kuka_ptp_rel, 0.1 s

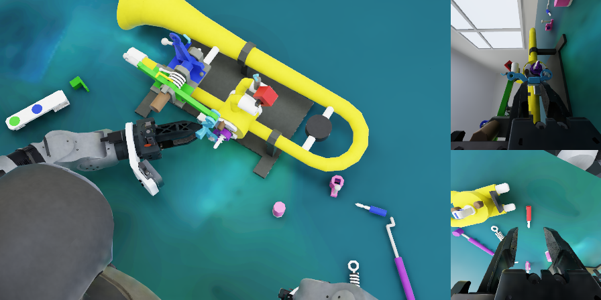R joints 32 -96 -24 -30 -43 -60 41, 117 -243 78, 0 3 -100, -5 100 3, 40. L joints -32 38 -41 23 56 -29 27, 321 12 79, 57 -82 3, -1 -4 -100, 17. Camera 6 -175 949, 33 14 -93, 40 -92 0

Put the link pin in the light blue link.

R: PTP_REL {A1 -0.39, A2 -0.43, A3 1.31, A4 0.04, A5 -0.96, A6 0.85, A7 -1.06}
R: GRIP(40.7)
L: GRIP(0.0)
